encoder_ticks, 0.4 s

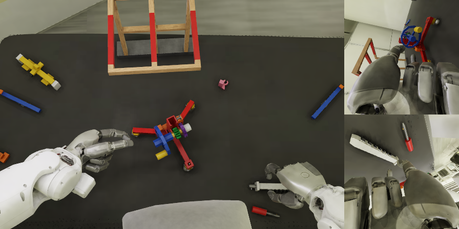R joints 109 -86 -57 123 -102 -7 -11, 300 -231 54, 0 29 -96, -100 -2 0, 30, tips -50 -71 197, -46 -107 197, -28 -73 100, -8 -77 94, 10 -85 84. L joints 92 -77 -28 118 -5 -12 -12, 386 153 147, 10 -96 -27, 45 28 -85, 29, tips -50 73 194, -48 111 192, -28 77 99, -7 79 94, 11 85 83. Camera 170 35 1015, 32 1 -95, 2 -100 0
3288,1066,1399,3451,885,1965,1927,30,-50,-71,197,-46,-107,197,-28,-73,100,-8,-77,94,10,-85,84,3090,1174,1725,3386,1991,1909,1908,29,-50,73,194,-48,111,192,-28,77,99,-7,79,94,11,85,83

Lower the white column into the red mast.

3259,1116,1388,3431,896,1913,1907,32,-50,-71,197,-46,-107,197,-28,-73,99,-8,-77,94,10,-85,84,3090,1174,1725,3386,1991,1909,1908,32,-49,74,194,-48,111,192,-28,77,99,-7,79,94,11,85,83
